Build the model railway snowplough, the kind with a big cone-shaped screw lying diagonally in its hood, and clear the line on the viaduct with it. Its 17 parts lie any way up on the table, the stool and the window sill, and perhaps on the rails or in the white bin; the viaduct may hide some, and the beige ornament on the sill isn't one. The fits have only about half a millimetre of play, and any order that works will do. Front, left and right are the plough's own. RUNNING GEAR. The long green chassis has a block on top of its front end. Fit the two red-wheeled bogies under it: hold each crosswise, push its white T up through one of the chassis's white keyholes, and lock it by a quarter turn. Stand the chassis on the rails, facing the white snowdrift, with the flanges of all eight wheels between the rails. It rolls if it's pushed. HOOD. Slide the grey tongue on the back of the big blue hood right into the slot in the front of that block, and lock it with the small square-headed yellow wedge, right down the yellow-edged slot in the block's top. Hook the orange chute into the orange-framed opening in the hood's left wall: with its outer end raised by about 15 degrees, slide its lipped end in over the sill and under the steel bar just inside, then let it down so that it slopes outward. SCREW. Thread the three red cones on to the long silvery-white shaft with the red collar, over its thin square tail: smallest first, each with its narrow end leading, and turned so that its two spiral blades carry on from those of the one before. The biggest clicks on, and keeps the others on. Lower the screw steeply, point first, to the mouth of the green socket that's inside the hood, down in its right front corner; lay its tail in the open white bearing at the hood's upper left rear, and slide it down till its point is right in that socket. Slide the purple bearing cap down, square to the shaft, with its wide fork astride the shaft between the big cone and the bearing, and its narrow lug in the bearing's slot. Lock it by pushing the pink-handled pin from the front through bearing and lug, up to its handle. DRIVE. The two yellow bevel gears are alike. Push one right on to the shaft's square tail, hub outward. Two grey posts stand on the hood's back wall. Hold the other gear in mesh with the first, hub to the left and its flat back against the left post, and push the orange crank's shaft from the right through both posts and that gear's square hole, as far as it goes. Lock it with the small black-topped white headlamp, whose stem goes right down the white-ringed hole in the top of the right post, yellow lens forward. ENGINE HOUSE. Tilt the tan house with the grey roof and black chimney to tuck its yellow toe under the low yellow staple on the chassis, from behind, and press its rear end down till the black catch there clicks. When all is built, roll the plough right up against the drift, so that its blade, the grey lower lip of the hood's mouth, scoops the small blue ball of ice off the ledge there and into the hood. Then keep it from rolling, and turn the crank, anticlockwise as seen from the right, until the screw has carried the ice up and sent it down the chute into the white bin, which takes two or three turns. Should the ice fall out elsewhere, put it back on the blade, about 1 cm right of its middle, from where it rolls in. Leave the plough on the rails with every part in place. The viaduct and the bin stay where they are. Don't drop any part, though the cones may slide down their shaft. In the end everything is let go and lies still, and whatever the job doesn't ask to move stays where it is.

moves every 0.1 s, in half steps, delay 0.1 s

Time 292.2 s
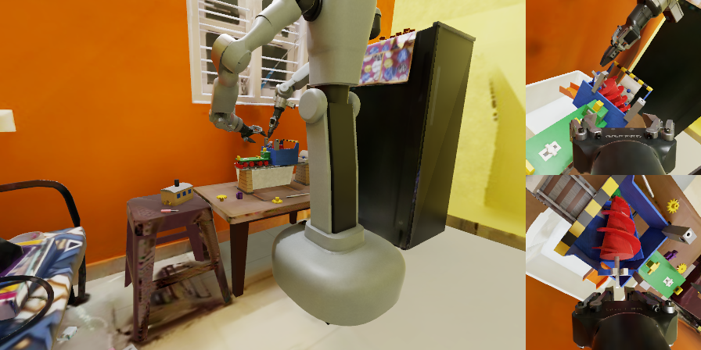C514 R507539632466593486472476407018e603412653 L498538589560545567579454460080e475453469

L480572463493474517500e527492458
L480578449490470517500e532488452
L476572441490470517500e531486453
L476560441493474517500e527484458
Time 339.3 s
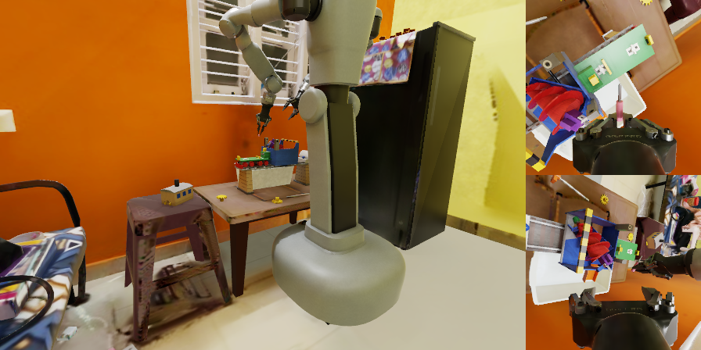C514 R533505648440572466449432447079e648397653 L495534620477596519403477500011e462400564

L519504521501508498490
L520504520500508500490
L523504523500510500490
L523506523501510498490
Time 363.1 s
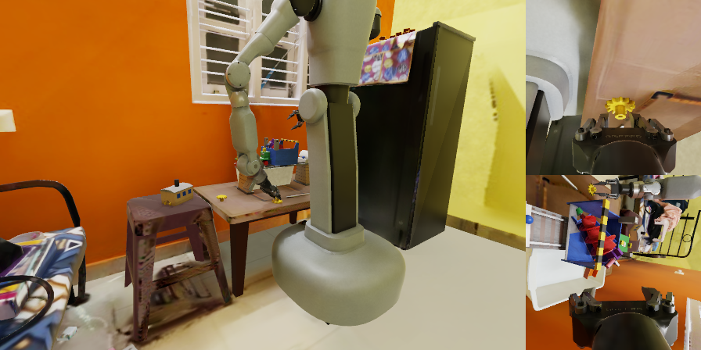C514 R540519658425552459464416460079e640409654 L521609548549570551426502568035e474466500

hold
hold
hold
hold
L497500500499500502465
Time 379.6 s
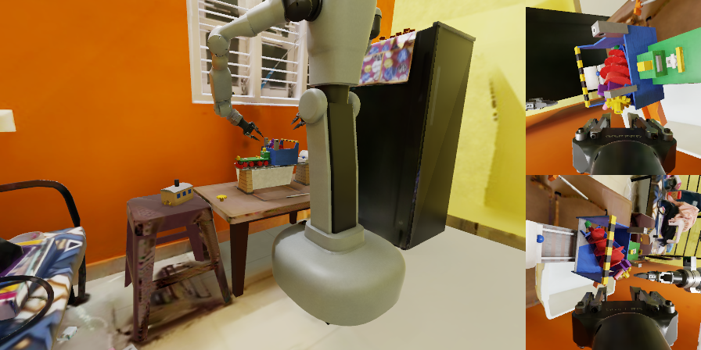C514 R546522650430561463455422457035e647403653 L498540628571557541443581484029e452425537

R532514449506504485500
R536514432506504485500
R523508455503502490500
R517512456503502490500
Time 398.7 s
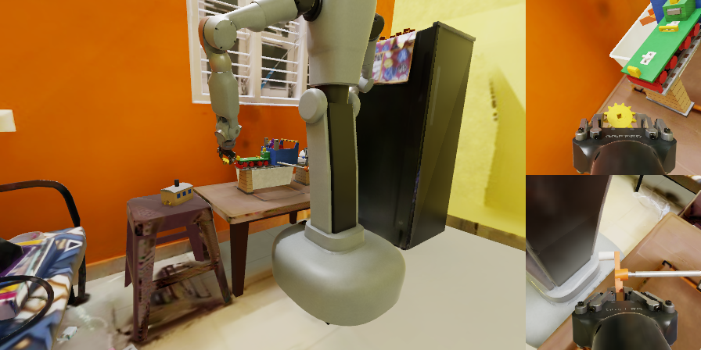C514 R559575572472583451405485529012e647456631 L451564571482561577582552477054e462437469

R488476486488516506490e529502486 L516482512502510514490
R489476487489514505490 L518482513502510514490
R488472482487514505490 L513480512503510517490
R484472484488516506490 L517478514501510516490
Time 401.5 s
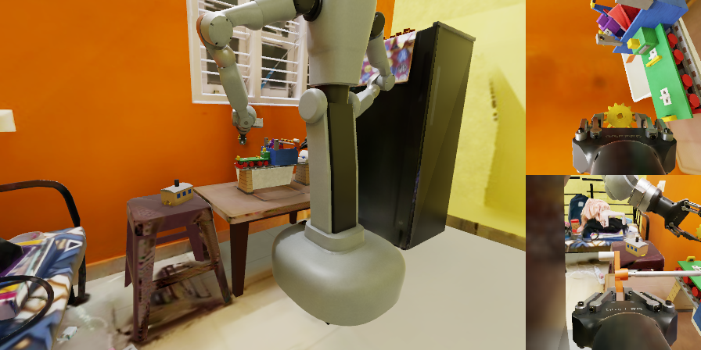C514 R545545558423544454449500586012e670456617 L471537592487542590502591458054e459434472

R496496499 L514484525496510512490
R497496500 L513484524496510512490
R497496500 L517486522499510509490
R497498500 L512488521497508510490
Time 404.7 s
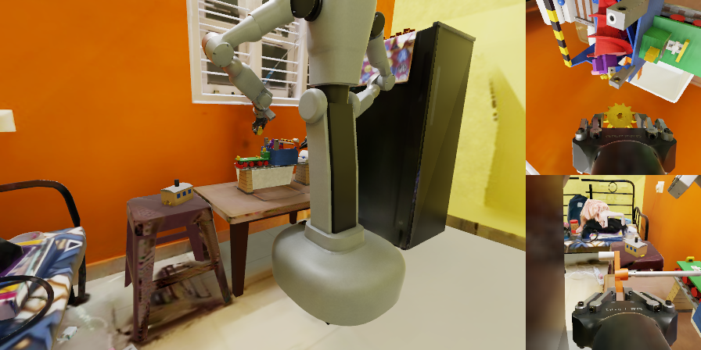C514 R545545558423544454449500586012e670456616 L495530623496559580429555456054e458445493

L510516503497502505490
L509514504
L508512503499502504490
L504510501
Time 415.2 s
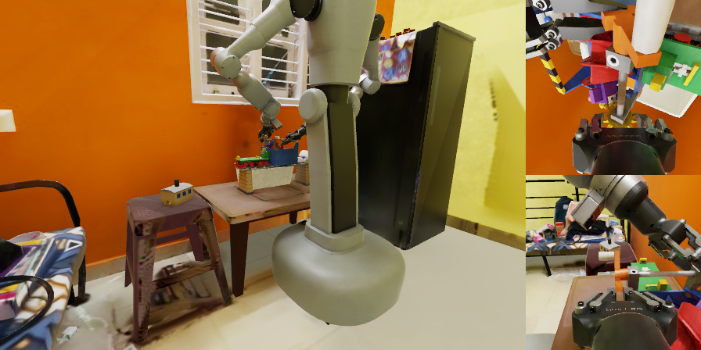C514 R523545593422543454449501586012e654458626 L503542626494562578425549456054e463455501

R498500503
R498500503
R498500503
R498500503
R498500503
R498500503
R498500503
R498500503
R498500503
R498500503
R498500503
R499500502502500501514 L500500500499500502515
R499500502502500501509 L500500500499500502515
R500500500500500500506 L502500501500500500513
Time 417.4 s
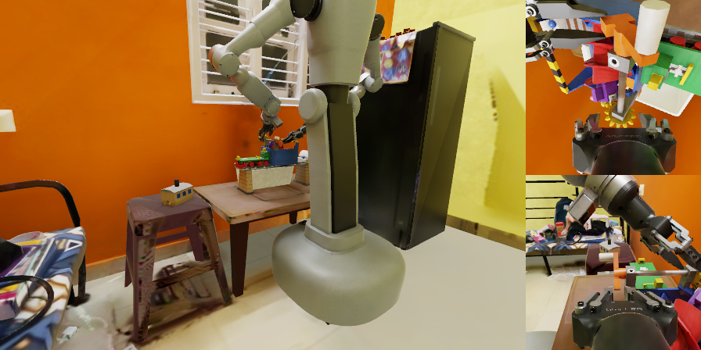C514 R528543596422543454449500586020e658455626 L504539623495563578424548456068e462452498

R530488514 L500488483
R520494510 L498492489
R520494507 L498492489
R524490507 L498488486
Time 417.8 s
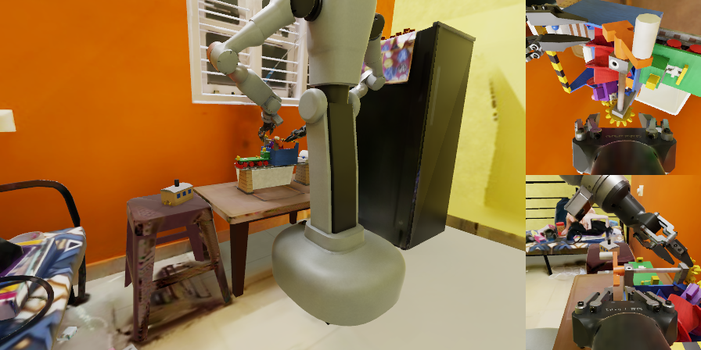C514 R532541598422543454449500586020e661452627 L504537620495563578424548456068e461451496

R528488513 L497488483
R525488513 L499488484
R522490511 L498490486
R523492509 L498490489
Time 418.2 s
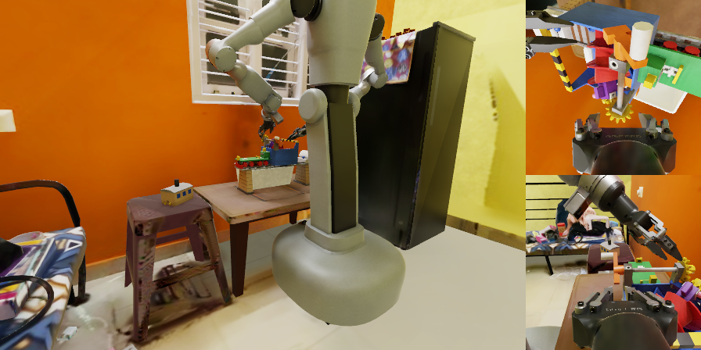C514 R536538601422543454449500586020e664450627 L505534617495563578424548456068e460449494

R520494507 L497492490
R517494507 L496496495
R515494506 L497500498
R517494507 L496500499
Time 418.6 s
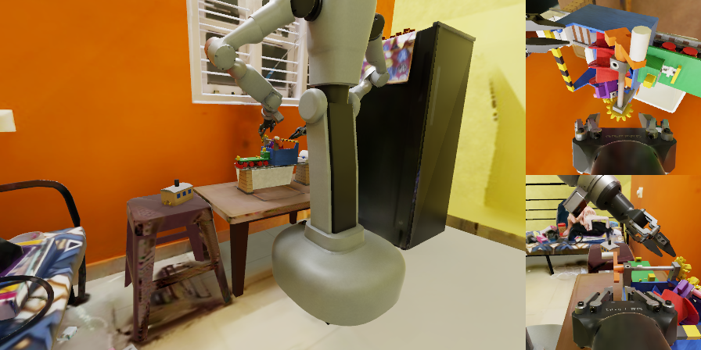C514 R538537602422543454449500586020e666448627 L505533616495563578424548456068e460448493

R517494504 L496500499
R514496505 L496500499
R512496504 L496502499
R514496505
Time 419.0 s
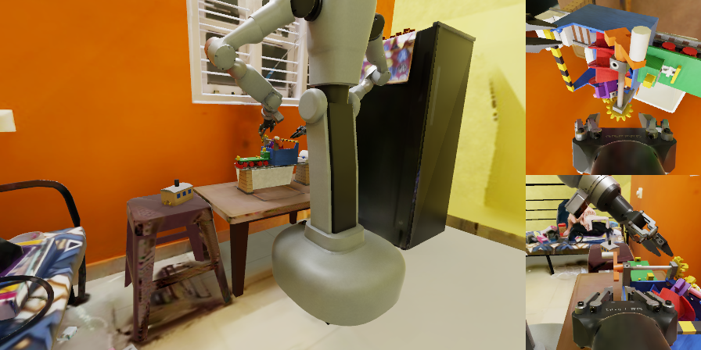C514 R540536603422543454449500586020e668446627 L505533616495563578424548456068e460448493

R514496505
R514496505
R512496504
R513496502
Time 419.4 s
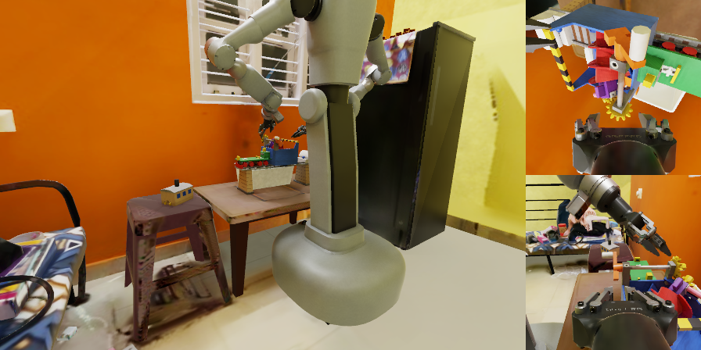C514 R542535604422543454449500586020e669445627 L505533616495563578424548456068e460448493

R513496502
R512496504
R512496504
R512496504
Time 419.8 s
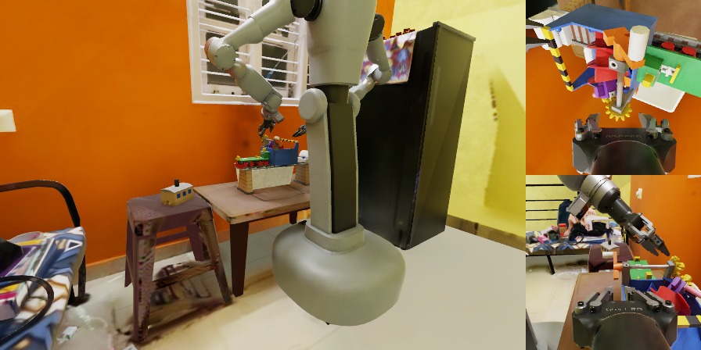C514 R543534605422543454449500586020e670444627 L504533616494563578424548456068e460448493

R510498503
R507500500
R506500499
R506500499
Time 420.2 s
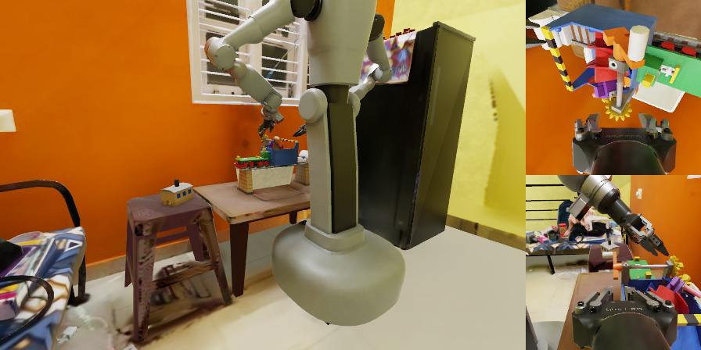C514 R544534606422543454449500586020e671443627 L504533616494563578424548456068e460448493

R506500499
hold
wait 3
L470464525509504509500e490484500
L398370582524514529500e466444496
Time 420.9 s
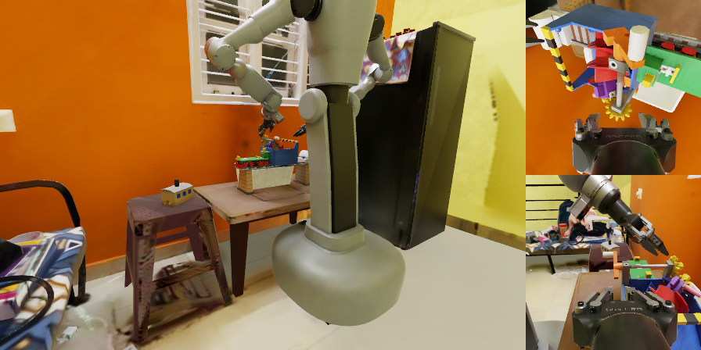C514 R545534606422543454449500586020e671443627 L504533616494562578424548457068e459446492

L329254629539522552500e446398486
L382314590530514536500e465428490
L401300567527514539500e473424479
L398268553524520552500e474408467
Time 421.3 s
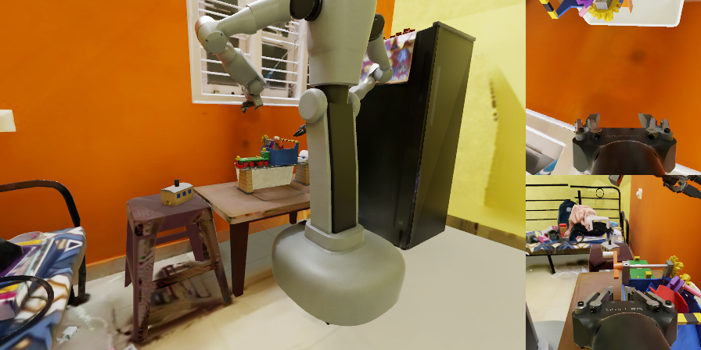C514 R545534606422543454449500586020e671443627 L479497634490543590408531475068e452432490

L411312545523508536500e485436477
L474412513510506517500e495470487
L498466503501506508500e497486493
L490474503
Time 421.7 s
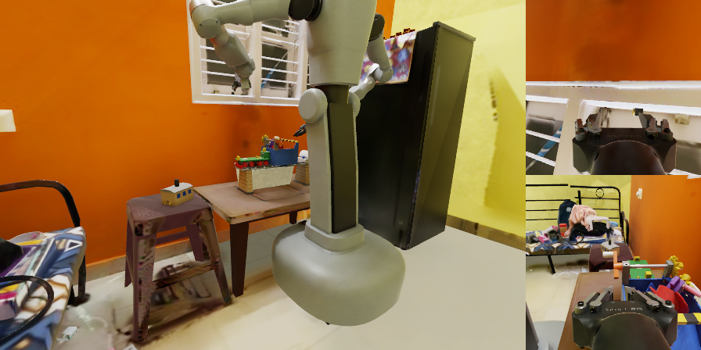C514 R545534606422543454449500586020e671443627 L465467641488529595402512484068e449421486

L504498501
L503498500
L503498500
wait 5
L476504513504502505500e499506504
L432516533506508516500e500512514
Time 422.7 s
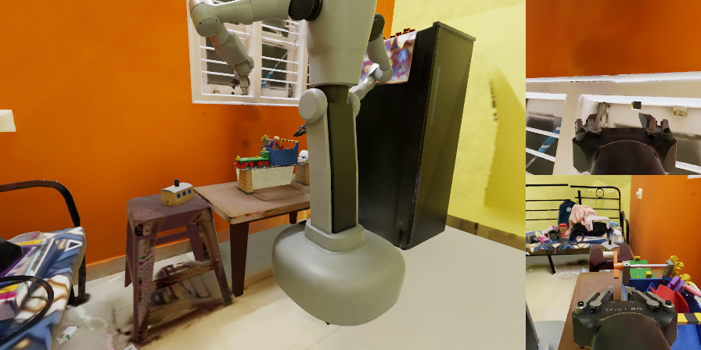C514 R545534606422543454449500586020e671443627 L464465641489528595402510485068e449421486

L412528533503506520500e500514517
L438520515502500511500e500508510
L479506505
hold
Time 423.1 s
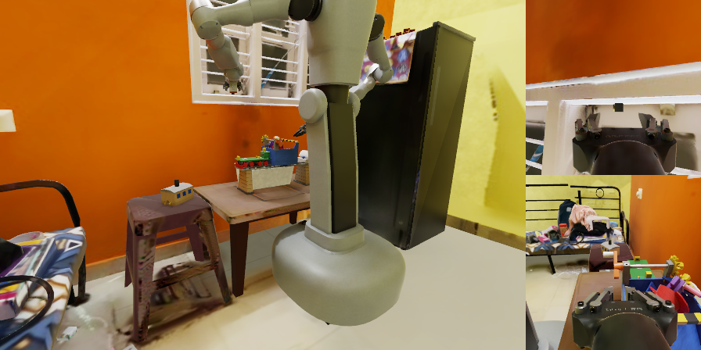C514 R545534606422543454449500586020e671443627 L453469646490525596401501489068e449422488

hold
hold
L500504510500500500470
L500506517500500500470
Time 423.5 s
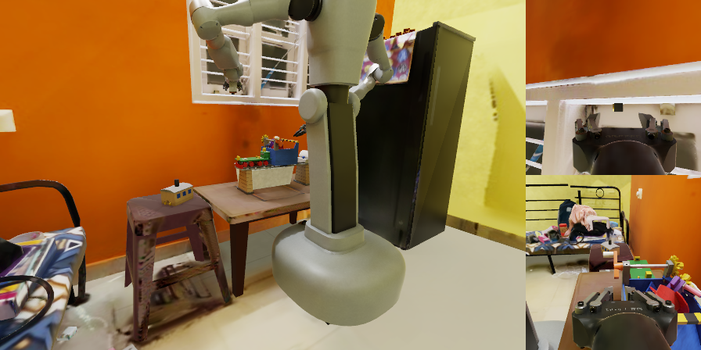C514 R545534606422543454449500586020e671443627 L453469646490525596401501489064e449423488

L499506519500500500479
L496506517500498500494
L497506515
L497504510
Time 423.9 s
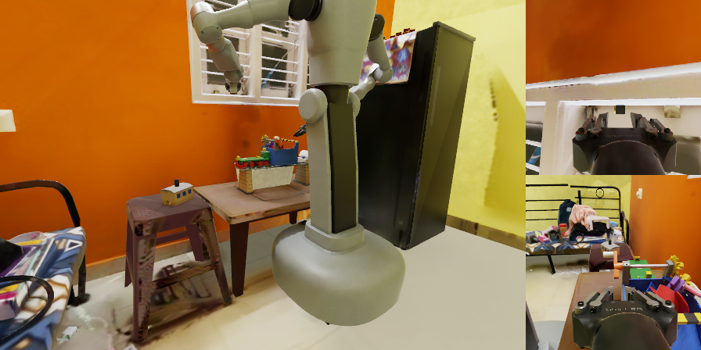C514 R545534606422543454449500586020e671443627 L453470650490524596401502489039e449425491

L496504509
L495504511
L495504511
L496504509
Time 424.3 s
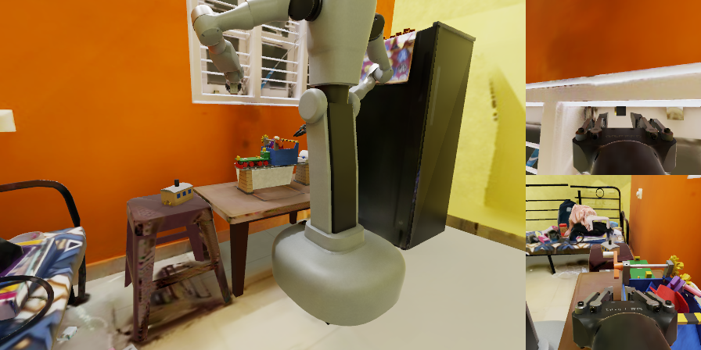C514 R545534606422543454449500586020e671443627 L453470652490524596401502489039e449426493

L497504508
L499504509
L497504510
L497504510
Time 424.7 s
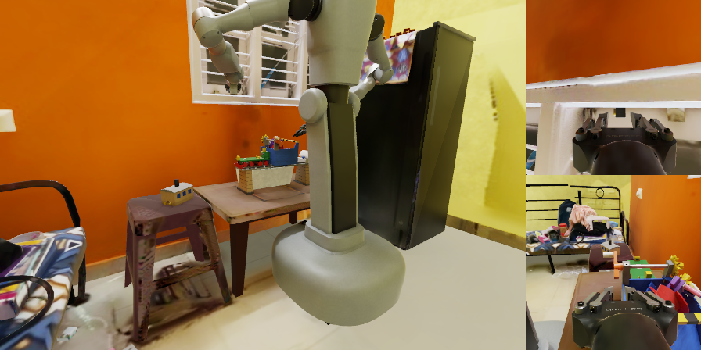C514 R545534606422543454449500586020e671443627 L452471654489524596401502489039e449427495

L497502508
L498502506
L499504509
L499504509
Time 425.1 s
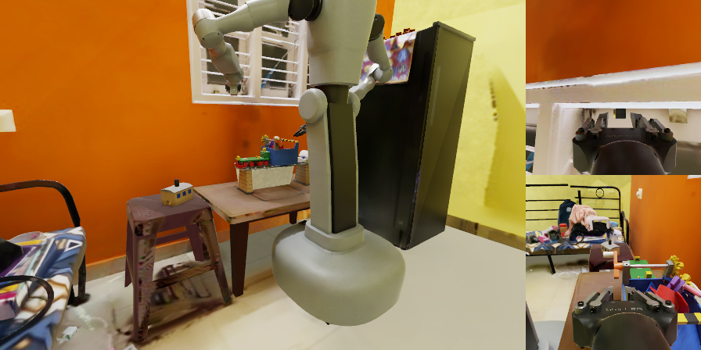C514 R545534606422543454449500586020e671443627 L452471656489524596401502489039e449428496

L499504509
L498502506
hold
hold
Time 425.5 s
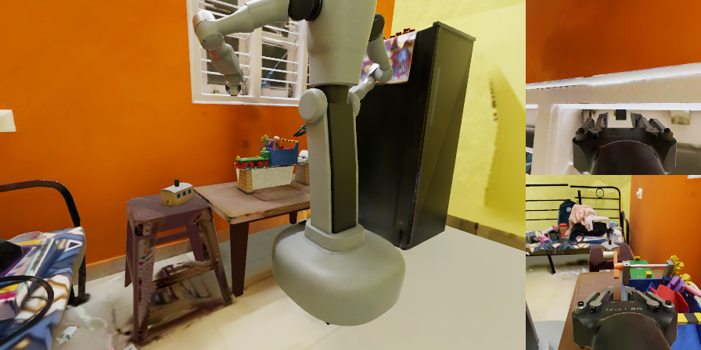C514 R545534606422543454449500586020e671443627 L452472657489524596401502489039e449429498

hold
hold
L500500500500500500462
L500500500500500500461
L500500500500500500474
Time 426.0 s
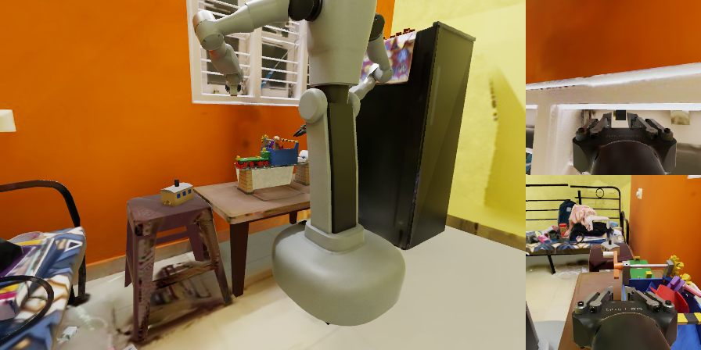C514 R545534606422543454449500586020e671443627 L452472657489525596401501489024e449429498

L500500500500500500481
L500500500500500500481
L500500500500500500481
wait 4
L505492493
L508482489
L509474484
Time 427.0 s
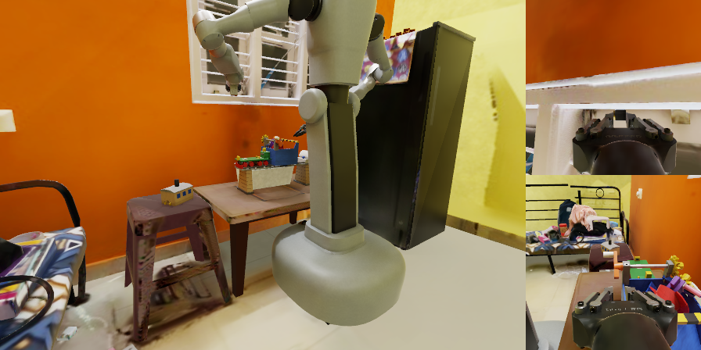C514 R545534606422543454449500586020e671443627 L453471656489525596401501489021e449428497

L509472484
L510472485
L510474485
L506482492
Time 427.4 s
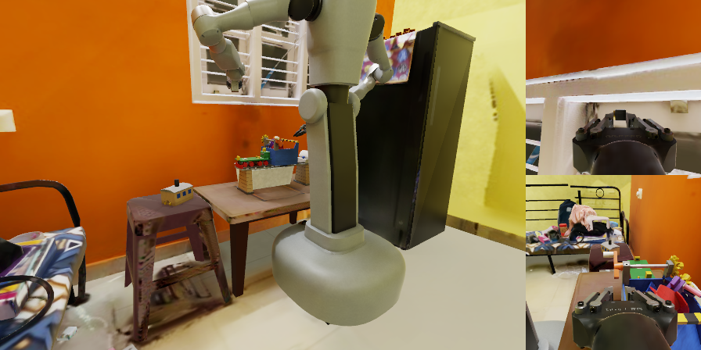C514 R545534606422543454449500586020e671443627 L454467653489525596401501489021e448426494

L502492497
hold
hold
L498498499
L498498499
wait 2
L502498497497498498490e498496499
L515496486487492491490e498492496
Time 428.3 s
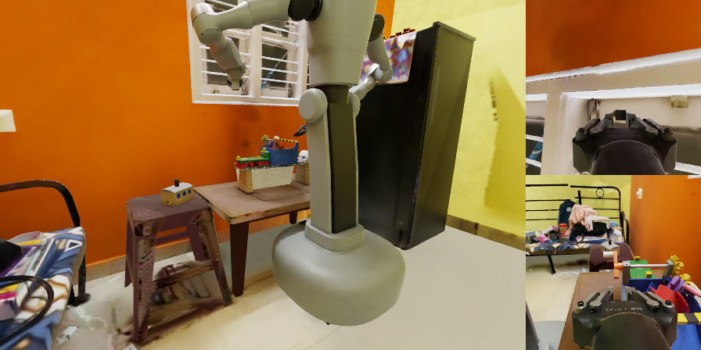C514 R545534606422543454449500586020e671443627 L455465652489525596401502488021e448425493

L539494469477488484490e496486495
L571492452470492484490e496482495
L590494436465498487490e496482495
L588494435469504495490e496484495
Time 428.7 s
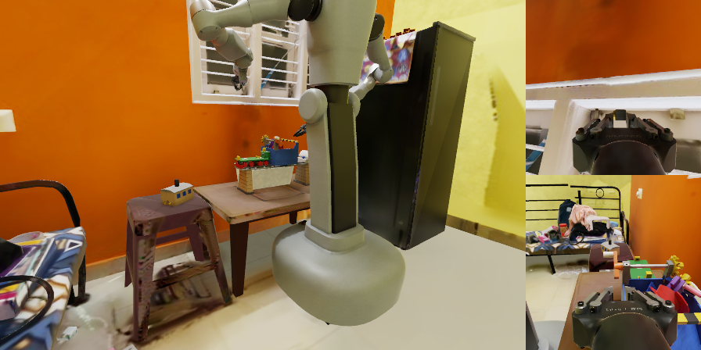C514 R545534606422543454449500586020e671443627 L463467644485546588403509479021e448422492

L561492455481506499490e498490496
L528494481493504500490e500496497
L505494496
hold
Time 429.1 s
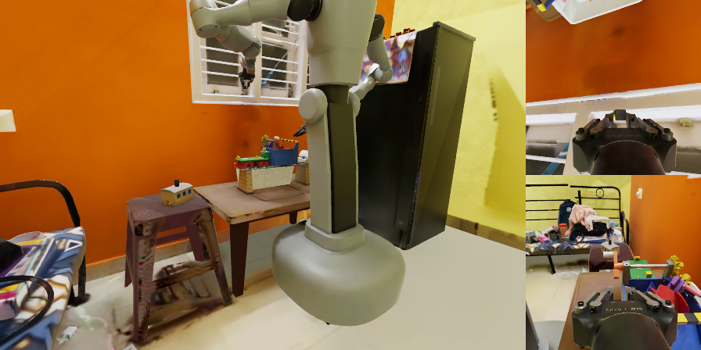C514 R545534606422543454449500586020e671443627 L473466636488556582402508480021e447420492

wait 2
L502506501e500502503
L506526502495496494490e498506513
L513552502486492485490e497514528
L522574501481490479490e498520540
L530594496475490477490e500522549
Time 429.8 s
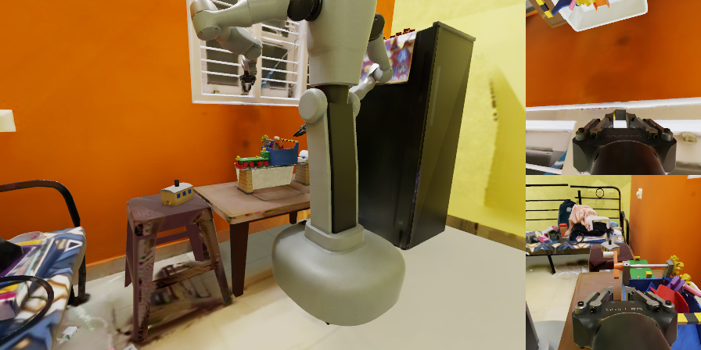C514 R545534606422543454449500586020e671443627 L475473636489563577404514476021e447422496

L541610490469488475490e500524562
L553618481463488473490e503524571
L565622468457490474490e506522578
L572620458452490478490e510520586
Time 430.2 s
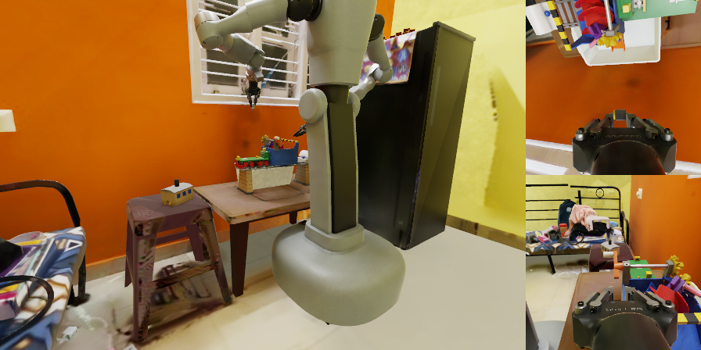C514 R545534606422543454449500586020e671443627 L486495632498581558410524463021e447427509

L580610446448494480490e514518591
L580596436447496484490e518514589
L574580430449498488490e520508586
L572564426450500491490e522504582
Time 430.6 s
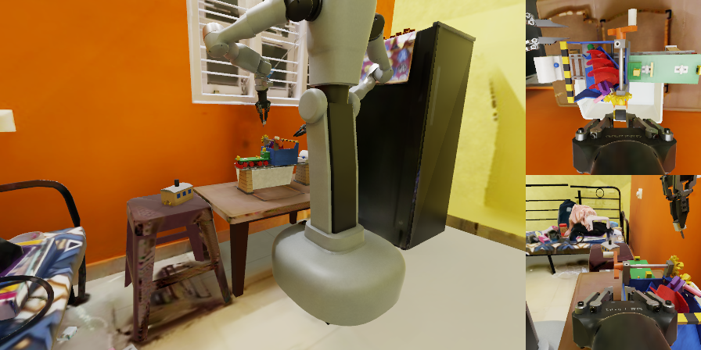C514 R545534606422543454449500586020e671443627 L504517619510597524415520451021e450430527

L559548427452500495490e524502576
L549532434458502497490e524498569
L539520442464502499490e523496558
L528512454470502501490e521496547
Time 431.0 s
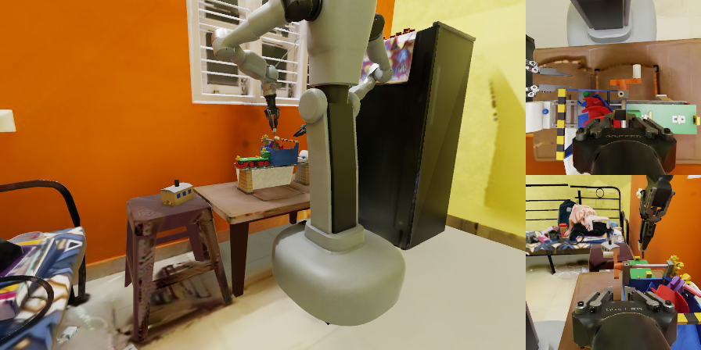C514 R545534606422543454449500586020e671443627 L517525604515598490415507447021e455430542

L519506467479502502490e516496536
L508504481489502502490e509498519
L502502494e503500507
hold
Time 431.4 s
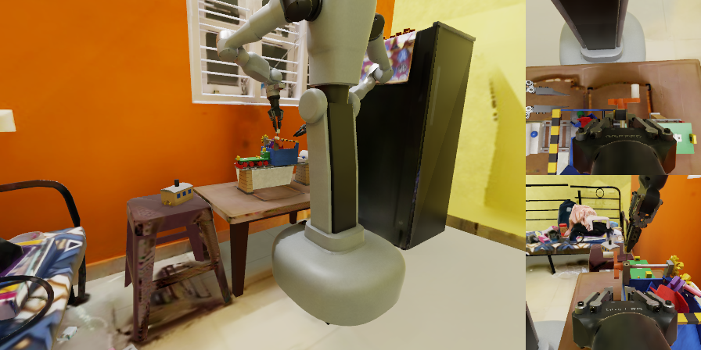C514 R545534606422543454449500586020e671443627 L521526598514596477414500448021e458429548

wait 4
L500504500
L500506500504500501490
L500508500e493470510
L503510495504500501490e491458516
L497504500
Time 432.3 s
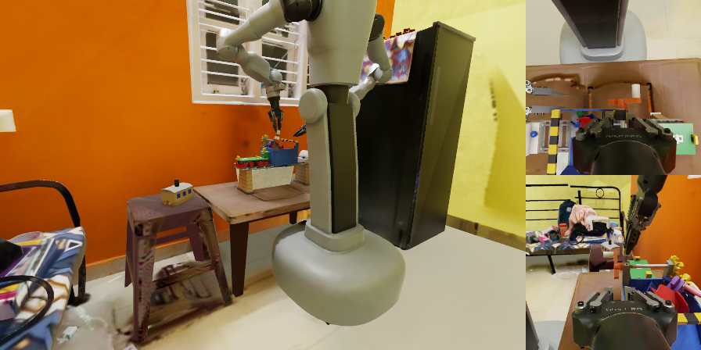C514 R545534606422543454449500586020e671443627 L521528598514597479414501448021e457427549

hold
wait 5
L500502500
L500504500
L500506500e500474517
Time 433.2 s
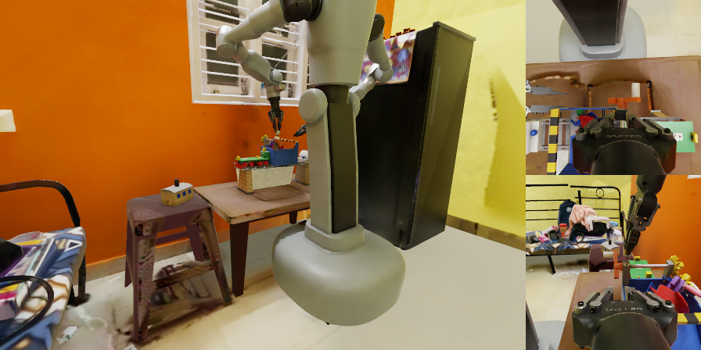C514 R545534606422543454449500586020e671443627 L521528598513597480414501449021e457424550

L500508500e500466520
L493506500
L496508499
L498508499
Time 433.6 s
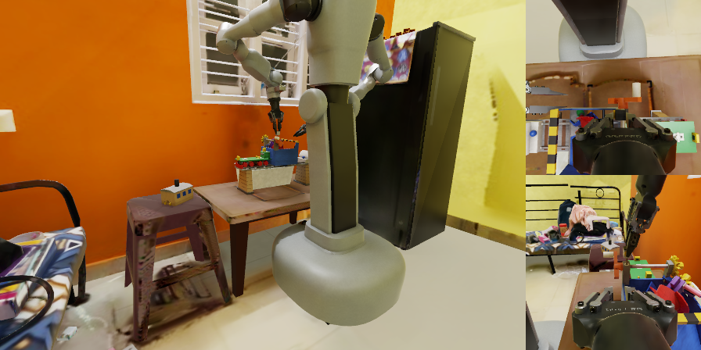C514 R545534606422543454449500586020e671443627 L521529598513597480414501449021e457420553

L498510499e502482514
L498512499e503478517
L497510500
L497508500
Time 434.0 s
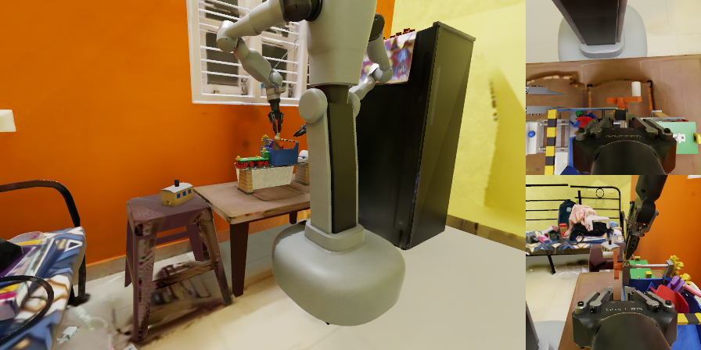C514 R545534606422543454449500586020e671443627 L521531597513597480414501449021e458418554

L497508500
L498512499
L498510499e503492510
L499510502e505490511
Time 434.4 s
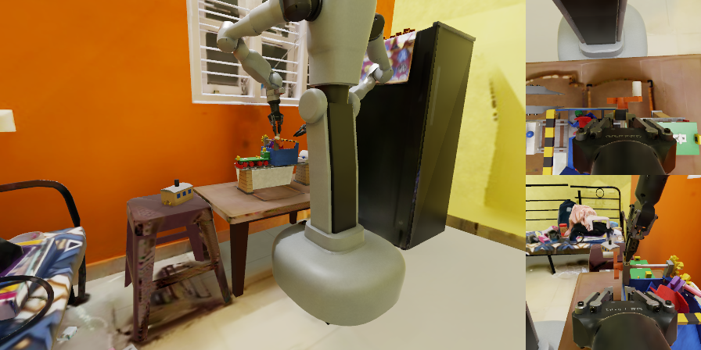C514 R545534606422543454449500586020e671443627 L521533597513597480414501449021e458418555

L497508500
L497508500
L497508500
L497508500
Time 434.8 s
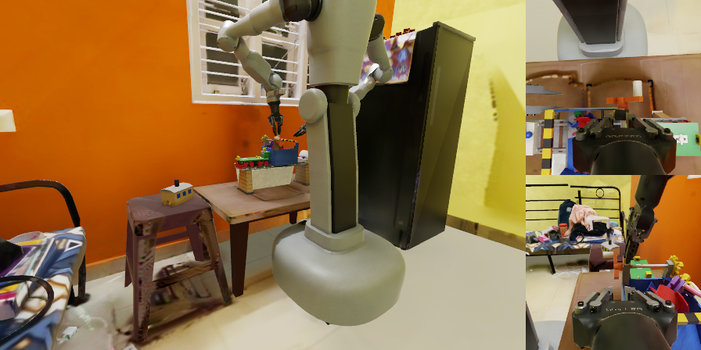C514 R545534606422543454449500586020e671443627 L521534597513597480414501449021e458417556

L499508502
L500506500
L499504502
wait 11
L497504500500500500514
L497504500500500500513
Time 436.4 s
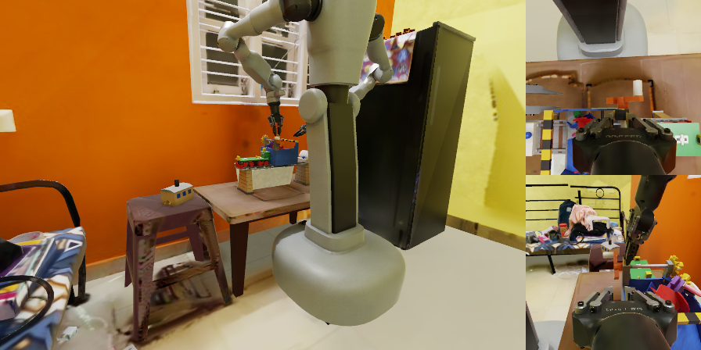C514 R545534606422543454449500586020e671443627 L521535598513597480414501449021e459418556

L498502499500500500510
hold
hold
hold
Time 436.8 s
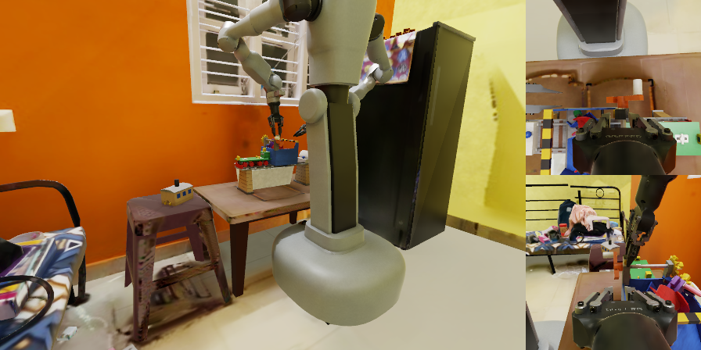C514 R545534606422543454449500586020e671443627 L521535598513597480414501449031e459418556

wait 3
L499490502
L497478505
L496474509
L496472509
L495470507
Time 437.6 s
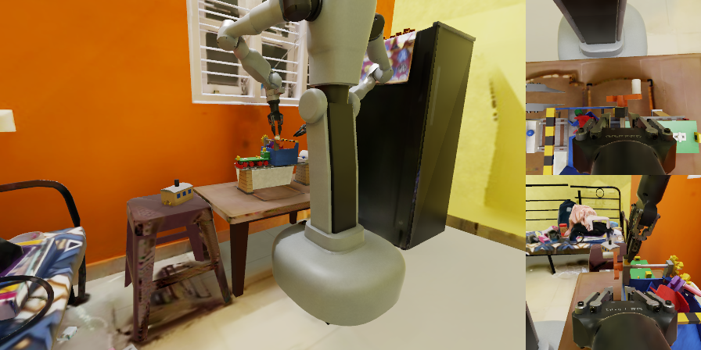C514 R545534606422543454449500586020e671443627 L521531598513597480414501449031e458416556

L496468509
L497470508e499468509
L497472508e500466510
L498484506
